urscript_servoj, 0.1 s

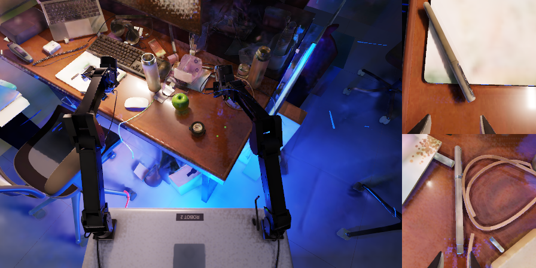R joints 17 138 121 -29 9 9, 614 -139 59, 68 6 -73, 9 -100 0, 21. L joints 2 139 130 -50 -25 -51, 582 401 72, 41 46 -79, 84 -53 12, 40. Camera -111 -26 872, 50 -2 -87, 0 -100 2
servoj([0.3014, 2.4104, 2.1181, -0.5078, 0.1517, 0.1488]) # right
rq_move(195) # right
servoj([0.0423, 2.4325, 2.2701, -0.8760, -0.4407, -0.8851]) # left
rq_move(140) # left

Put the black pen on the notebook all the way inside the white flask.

servoj([0.2966, 2.5203, 2.2339, -0.5043, 0.1524, 0.1429]) # right
rq_move(197) # right
rq_move(141) # left
